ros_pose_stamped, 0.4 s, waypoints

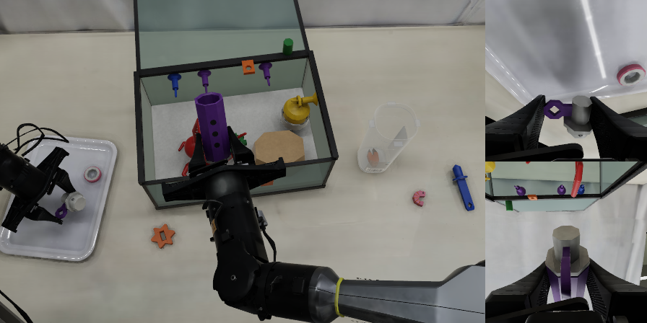R 284 45 287, 95 19 -23, -19 98 2, 37. L 272 350 58, -17 -35 -92, 90 -44 0, 50. Camera 3 4 852, 40 1 -92, -2 -100 -1
right_pose: {position: {x: 0.2838, y: 0.0451, z: 0.2867}, orientation: {x: -0.069, y: 0.783, z: 0.068, w: 0.615}}
right_gripper: {position: 0.0368}
left_pose: {position: {x: 0.2715, y: 0.3501, z: 0.0580}, orientation: {x: 0.831, y: 0.520, z: -0.169, w: 0.105}}
left_gripper: {position: 0.0501}

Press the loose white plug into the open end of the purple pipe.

right_pose: {position: {x: 0.2810, y: 0.0283, z: 0.2794}, orientation: {x: -0.018, y: 0.810, z: 0.078, w: 0.581}}
right_gripper: {position: 0.0000}
left_pose: {position: {x: 0.2659, y: 0.3356, z: 0.0596}, orientation: {x: 0.866, y: 0.472, z: -0.135, w: 0.095}}
left_gripper: {position: 0.0085}
